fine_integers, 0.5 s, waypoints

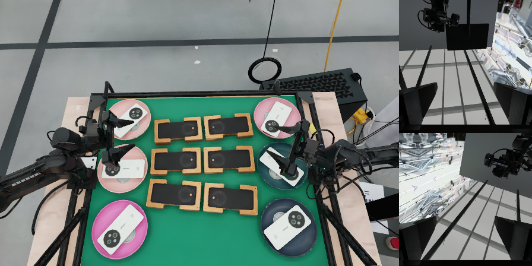R 52 -234 232, 35 92 18, -90 38 -19, 80. L 75 224 247, 14 -97 18, 99 14 -1, 80. Camera -274 -6 989, 42 1 -91, -1 -100 -2
5177,-23399,23250,-9345,10997,8373,7980,7503,22367,24747,9751,11309,-11874,7980

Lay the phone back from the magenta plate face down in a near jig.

5177,-23399,23250,-9345,10997,8373,7980,1067,18043,19852,15667,10812,-10810,7980
